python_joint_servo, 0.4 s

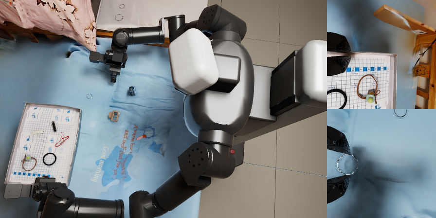R joints -35 -23 25 -77 -83 73 -54, 499 -201 60, 27 1 -96, 6 -100 0, 44. L joints -47 38 -8 -78 62 77 26, 648 410 275, 64 4 -77, 9 -100 2, 3. Camera 137 279 1263, 4 -26 -96, -99 -16 0
right.servo_j([-0.604, -0.398, 0.437, -1.340, -1.450, 1.279, -0.934])
right.gripper.move(0.044)
left.servo_j([-0.824, 0.667, -0.141, -1.359, 1.090, 1.349, 0.449])
left.gripper.move(0.003)

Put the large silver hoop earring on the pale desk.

right.servo_j([-0.591, -0.486, 0.372, -1.405, -1.700, 1.299, -1.139])
right.gripper.move(0.041)
left.gripper.move(0.000)
